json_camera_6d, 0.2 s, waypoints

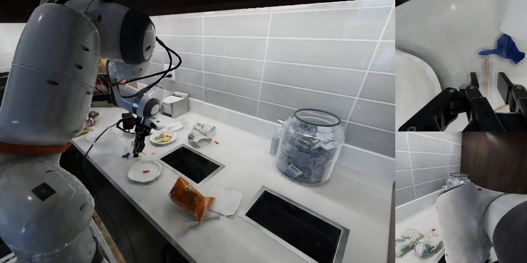R -300 105 943, -36 88 31, -35 -44 82, 31. Camera 569, -2 -88 -48
{"arm": {"position": [-0.300, 0.105, 0.943], "rotation": [-0.863, -0.186, -0.470, -0.355, -0.440, 0.825], "gripper": 0.031}}

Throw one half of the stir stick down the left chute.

{"arm": {"position": [-0.307, 0.099, 0.939], "rotation": [-0.842, -0.205, -0.498, -0.372, -0.448, 0.813], "gripper": 0.031}}
